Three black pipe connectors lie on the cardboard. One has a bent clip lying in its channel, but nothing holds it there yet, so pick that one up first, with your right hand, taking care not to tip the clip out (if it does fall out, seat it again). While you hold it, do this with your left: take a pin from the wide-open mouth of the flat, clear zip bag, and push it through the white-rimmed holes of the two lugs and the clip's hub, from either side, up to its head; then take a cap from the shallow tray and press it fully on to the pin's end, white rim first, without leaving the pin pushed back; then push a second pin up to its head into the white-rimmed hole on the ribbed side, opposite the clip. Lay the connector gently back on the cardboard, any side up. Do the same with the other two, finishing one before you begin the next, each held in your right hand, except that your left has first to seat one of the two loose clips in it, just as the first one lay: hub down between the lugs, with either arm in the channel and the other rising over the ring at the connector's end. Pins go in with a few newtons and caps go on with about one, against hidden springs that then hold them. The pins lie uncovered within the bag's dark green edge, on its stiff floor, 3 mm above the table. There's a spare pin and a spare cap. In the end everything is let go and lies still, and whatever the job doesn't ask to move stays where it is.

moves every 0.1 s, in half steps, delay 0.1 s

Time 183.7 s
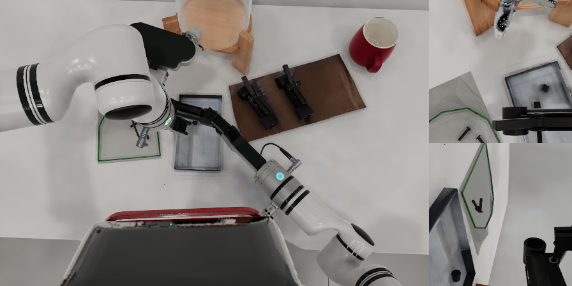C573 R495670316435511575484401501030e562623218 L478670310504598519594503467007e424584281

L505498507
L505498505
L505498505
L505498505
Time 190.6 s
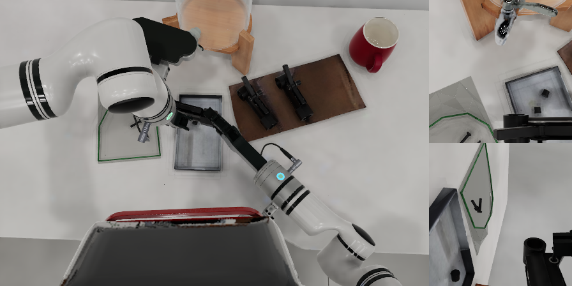C573 R495670316434511575484401500030e562623218 L478670311504598519594503467007e424584282

L503500506
L504500509
L504500511
L504498513
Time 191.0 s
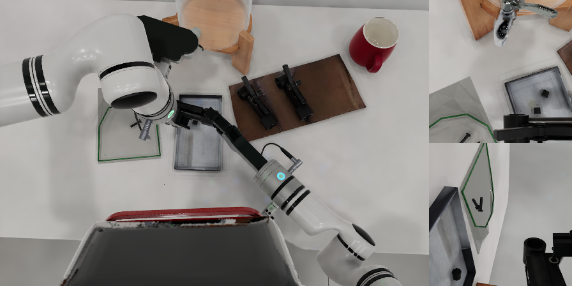C573 R496670316435511575484401501030e562623218 L479670312504598518594503466007e425584282

L504498513
L504498511
L502498510
L501498508
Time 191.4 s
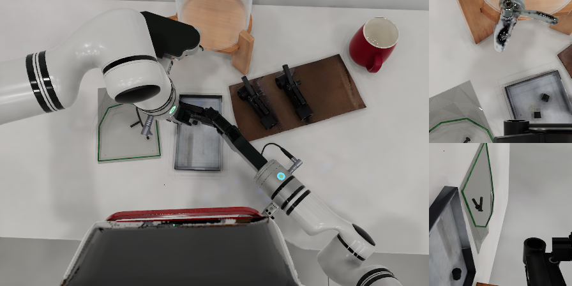C573 R496670316435511575484401501030e562623218 L479670314504598519594503467007e426584282

L501500504
L501500504
L501498504
L501498504
L501500504
L501500504
L501498504
L501498504
L501500504
L501500504
L501498504
L501498504
L501500504500502500514
L501500504500502500506
hold
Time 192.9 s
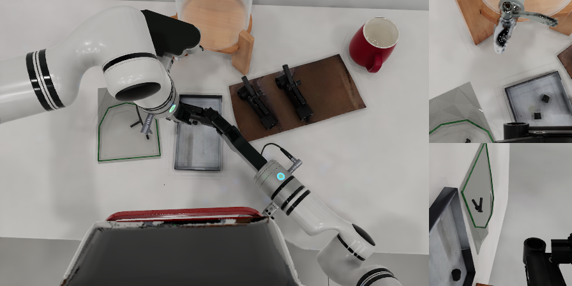C573 R495670316434511575484401500030e562623218 L479670314504598519594503466012e426583282

R503502504
R503502504
R503502504
R503502504
R503502504
R503502504
L497500492
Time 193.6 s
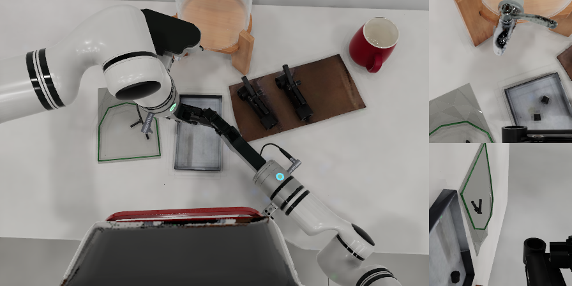C573 R495670316434511575484401500030e562623218 L479670314504598519594502466013e426583282

L493500485
L491502481
L491504481
L492502489500498500493
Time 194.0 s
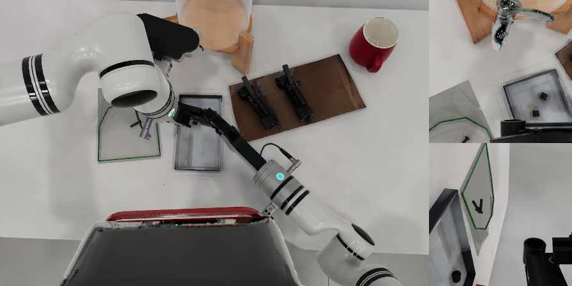C573 R495670316434511575484401501030e562623218 L479670312505598519594502466013e425584282

L493502495500498502493
L494502499
L496502499
hold
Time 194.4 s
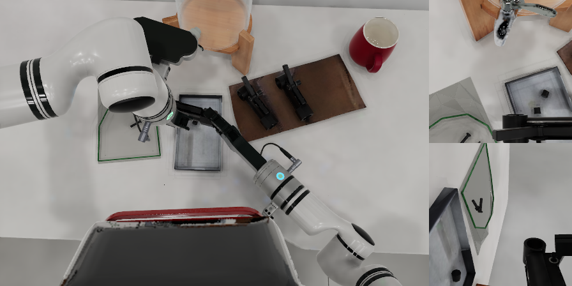C573 R495670316435511575484401501030e562623218 L478670312504598520594503466003e425584282

L499502496
L499502496
L500500502
L501500506
L505500507
L507498507
L510498508
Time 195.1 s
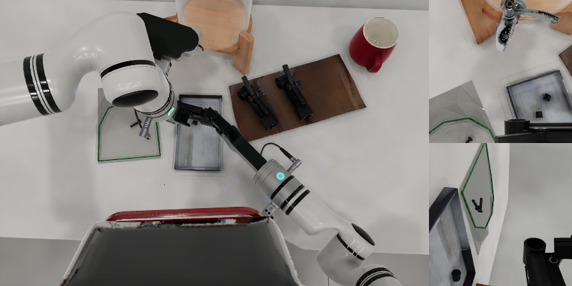C573 R495670316435511575484401501030e562623218 L479670313503598520594503466003e426584282

L510498510
R497500496 L508498513
R497500496 L508496513
R497500496 L510496510
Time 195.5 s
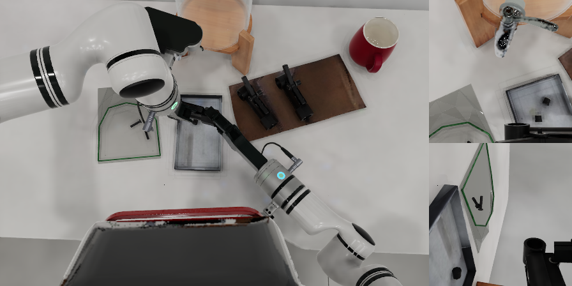C573 R496670317435511575484401501030e562623218 L480669315503598519594503466003e427583283

R497500496 L510496508
R495500495 L507498507
R495500495 L505498505
R495500495 L504498497
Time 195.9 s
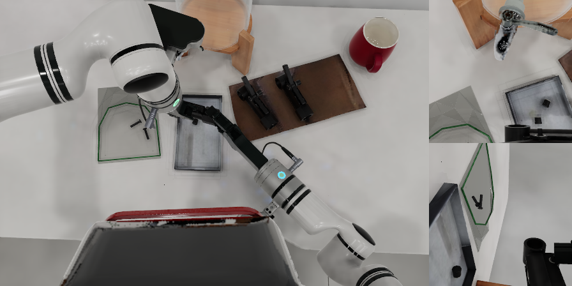C573 R496670317435511576485401501030e562623218 L480669316503598518594504466003e429583283

R495500495 L501498492
R495500495 L495502483
R495500497 L490504479
L489504484
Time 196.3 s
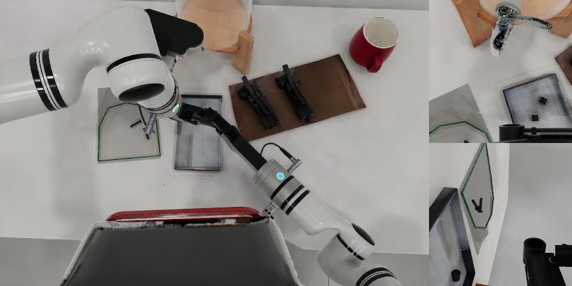C573 R495670316435511575484401500030e562623218 L480669314504598519594503466003e427583283

R505500503 L487502486
R505500503 L489502486
R505500503 L487504484
R504500501 L489504486
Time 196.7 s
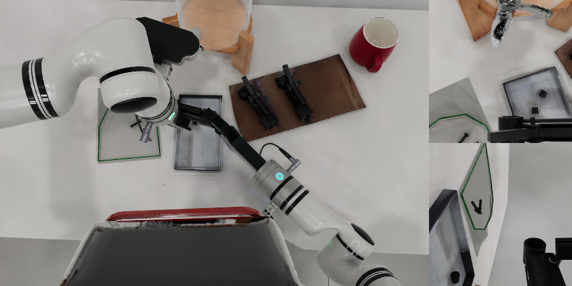C573 R495670316434511574484401500030e562623218 L479669311504598519594503466003e425584282

R504502501 L487504486
R504502501 L489502486
L490502490
L493502497
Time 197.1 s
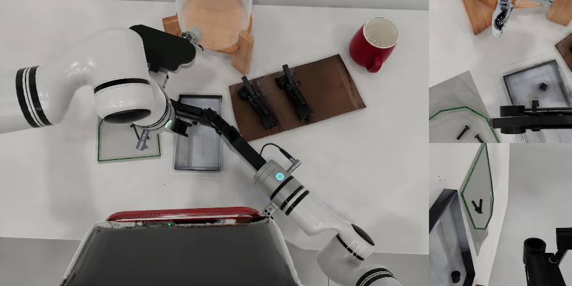C573 R495670316434511575484401500030e562623218 L478670309504598519594503466003e423585281

L494502499
L496502499
L496502499
L496502499
L496502499
L496502499
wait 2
R503500493501492496490 L474506501498500500515
R507502484502486489490 L449512501498500500515
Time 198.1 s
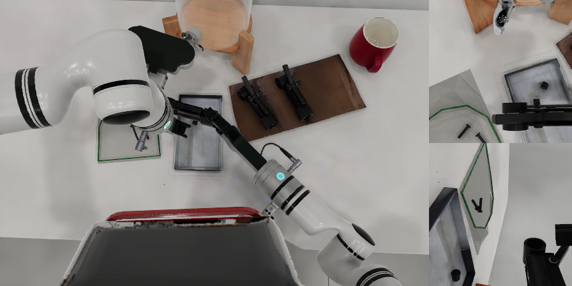C573 R496670316434511574484401500030e563623218 L477670308504598519594503466005e422585281

R509502480503480485490 L433518502500496498510
R508504478503476485490 L431520502
R510504478505476485490 L430520505
R511502474505474483490 L440522507498496500500
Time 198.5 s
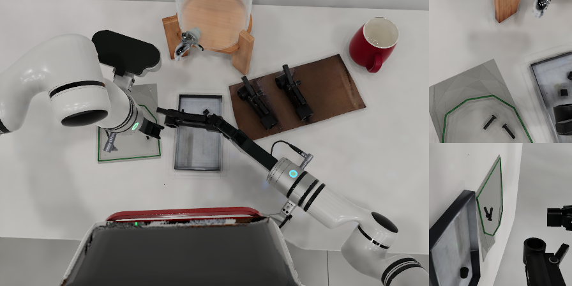C573 R498671313426516565476403496030e572621221 L464674309505598519594502467017e412586277

R511502470505468481490 L450526507
R515504469506466479490 L487526504
R517504469506466479490 L517526505498496498500
R513502471505470483490 L556522506
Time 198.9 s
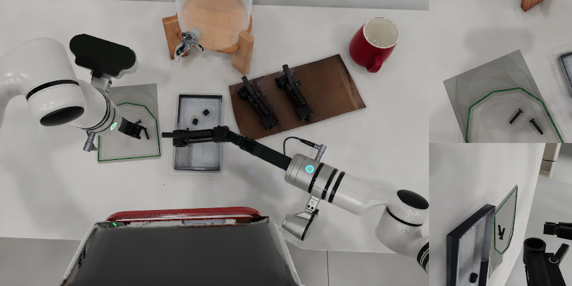C573 R501671307416525549465407487030e583616228 L457679310503598518595502469017e408587274

R512502476505474485490 L572518503
R510504476504478487490 L575514501
R510504478504480487490 L569512502500500498500
R507502481502482487490 L562512503
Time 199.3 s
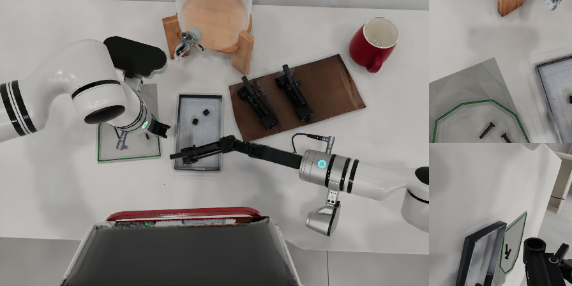C573 R504672302412532535459412477030e590610234 L468683312504598517595501470017e418590277

R505502485502484489490 L555508500
R506504487503486491490 L549506499
R504504489501490494490 L539506501
R503502493501494496490 L527502501
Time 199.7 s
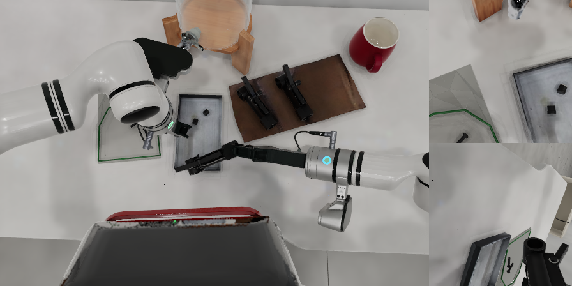C573 R505672300411537527456415472030e593607238 L477685312504598517596501471017e426592278

R503502493502494498490 L522502500
R503502491502494498490 L520502500
R503504493501494496490 L522502500
R501504492499494496490 L520502500
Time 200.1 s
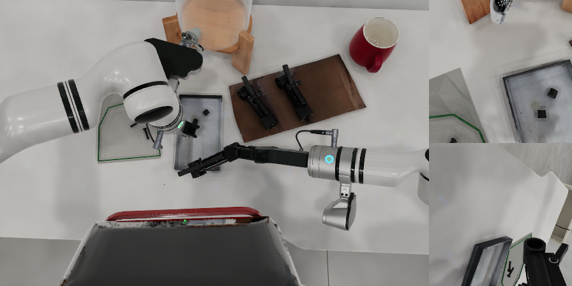C573 R506672299411539524455416470030e593606240 L481685312504598517596501471017e430592279

R501502492499494496490 L522502498
R503502491501494496490 L522502500
R501502494 L518500501
R499502496 L510500498
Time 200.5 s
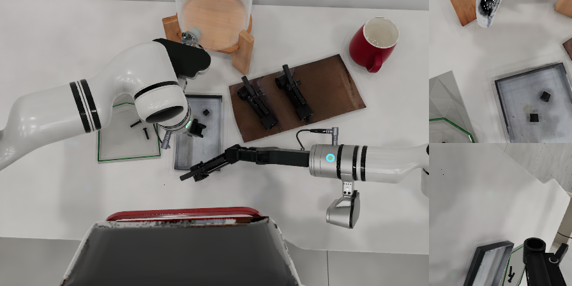C573 R506672298411541521454417468030e594605241 L484686313504598517596501471017e433592279

L506500497
L506500499
L506500499
L506500497
L506500497
L506500499
L506498499
L504498497
L504500497
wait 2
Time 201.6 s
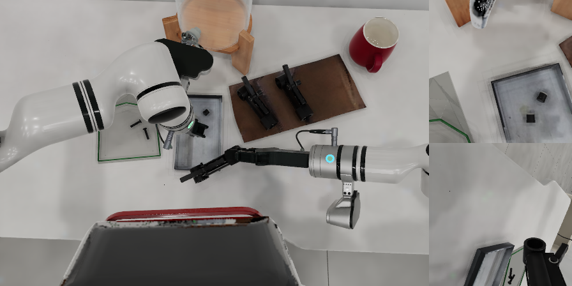C573 R506672298411541520454417468030e594605241 L485686313505598517595501470017e433592279

hold
L506512509
L507524519
L512532522
L515530518
L515526514
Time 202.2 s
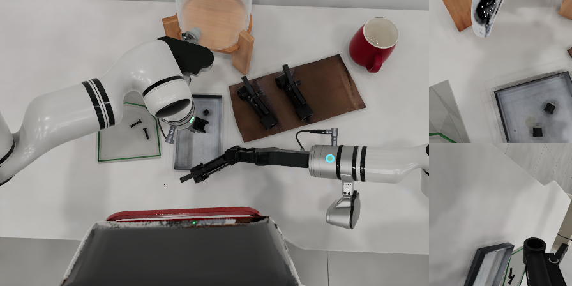C573 R506672298411541520454417468030e594605241 L485691317504598517595501470017e437594278

L514518508
L511514506
L509514504
L509514503
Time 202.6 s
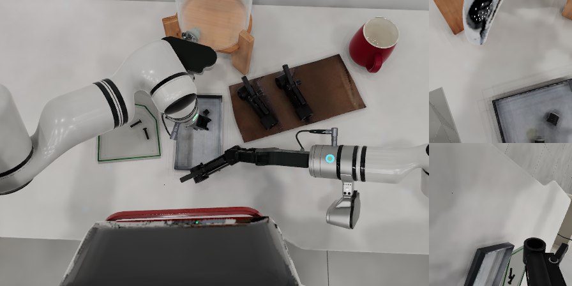C573 R506672297411541520454417468030e594605241 L486695319504598517595501470017e441595277

L508510501e513492504
L508510501e511490504
L505510503
L502508502
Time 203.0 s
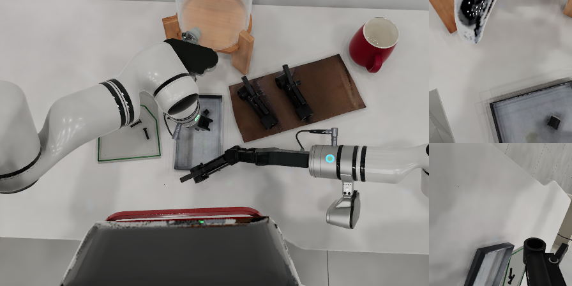C573 R506672297411541520454417468030e594605241 L487698320504598517596501470017e444594277

L505506495
L504506497
L504504497
L504502497
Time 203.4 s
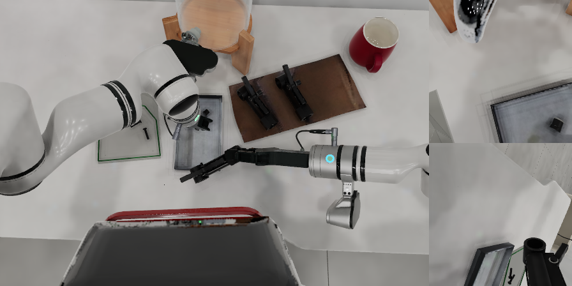C573 R506672297411541520454417468030e594605241 L487699320504598517595501470017e445595277

L506500497498500498483
L504500497498500498483
L504500497500500498491
L504500497500500500491
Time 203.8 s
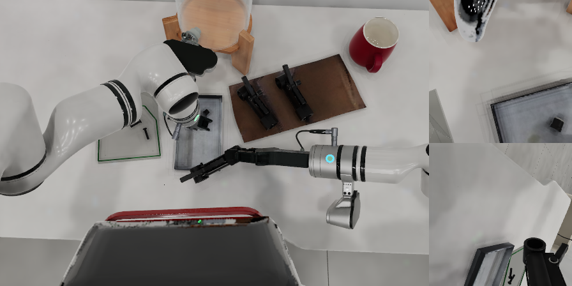C573 R506672297411541520454417468030e594605241 L487699320505598517596500470010e445595277

L502500500500500500491
hold
hold
hold
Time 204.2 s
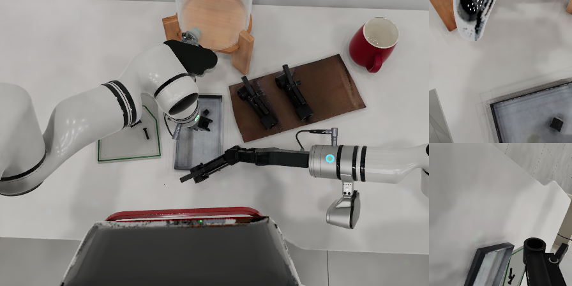C573 R506672297411541520454417468030e594605241 L487699320505598517596500471010e445595277

hold
R501500514 L502484498
R499500531 L502470498
R497496537 L495450493497504494491
R494494534 L491434485494506491491
R494496525 L488444488495504493491
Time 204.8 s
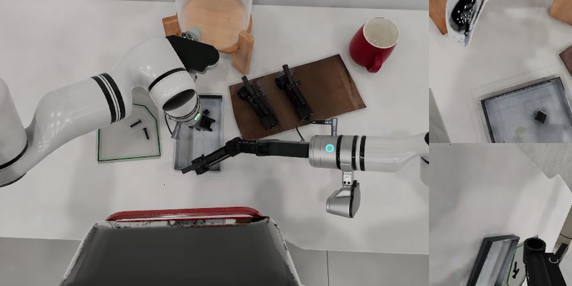C573 R507673302411542520454418468030e592605245 L488692317509599514595496468010e440592279

R495496515 L488452490493504493491
R495496505 L491458485493504493491
R496496501 L490466490495502495491
R496496501 L493484495504546501491
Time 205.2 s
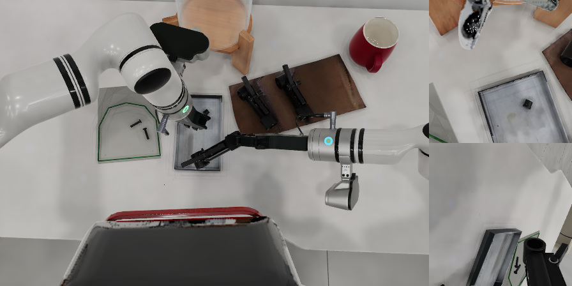C573 R506673305411542520454417468030e591605248 L487682314514599509593490465010e431588281

L496494501514588508491
L498498500516598507491
L498498502516598507491
L496498503516598509491
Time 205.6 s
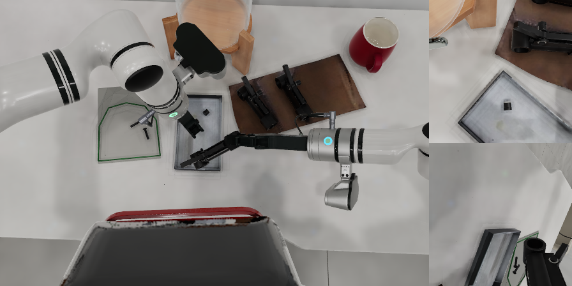C573 R506673305411542520454417467030e591605248 L487681314516598508562497422010e429586282

L500496502516598509491
L500498502516598509491
L498498502516598507491
L498498502516600507491
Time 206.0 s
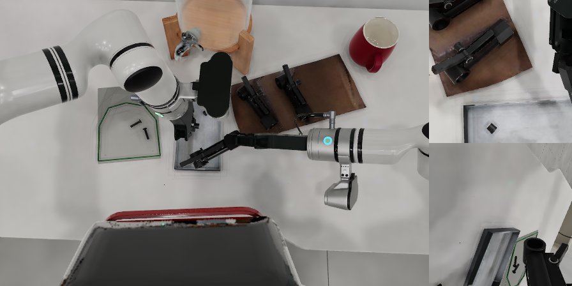C573 R506672305411541520454417468030e591605248 L487681314515598508481511403010e429583283

L498498502516598509491
L498498502516598509491
L499498504516598509491
L495506495506556501491
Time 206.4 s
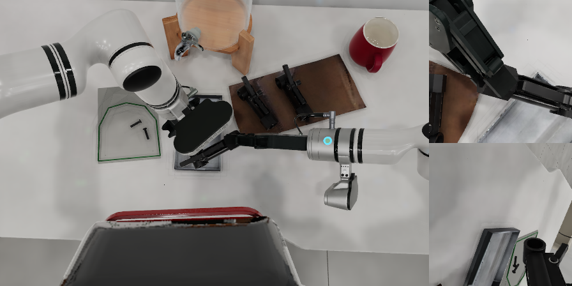C573 R506672305411541520454417468030e591605248 L487681313515598508418517446010e429581284

L496512487495514493491
L493514483492502491491
L496508491495500495491
L496506491497502496491
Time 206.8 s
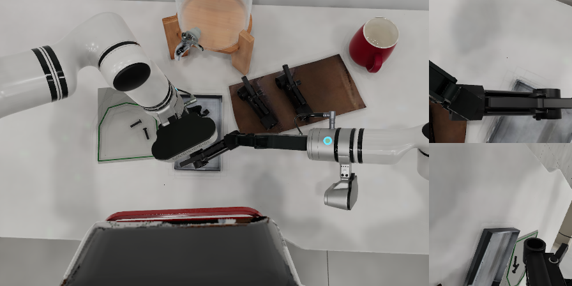C573 R506672305411541520454417468030e591605248 L487683311520598504410520460010e427582283

L498508490497502494491
L496510489495504495491
L496508491495502495491
L498508490495500497491
